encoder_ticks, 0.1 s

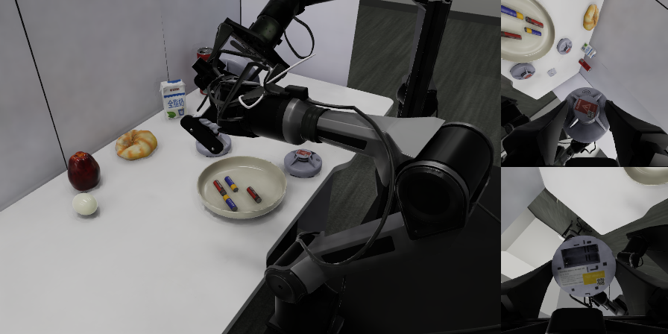R joints 43 98 -85 59 46 68, 246 107 322, 5 88 -47, -79 -26 -56, 96. L joints -5 49 -37 -70 43 -52, 240 143 314, 62 -71 -35, 69 27 67, 61. Camera -159 683 651, 43 -67 -60, -84 -54 -1
2535,3160,1086,2715,2569,2818,96,1991,2610,1622,1257,2537,1452,61

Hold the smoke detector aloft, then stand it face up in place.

2535,3160,1086,2715,2569,2818,78,1991,2610,1622,1257,2537,1452,21
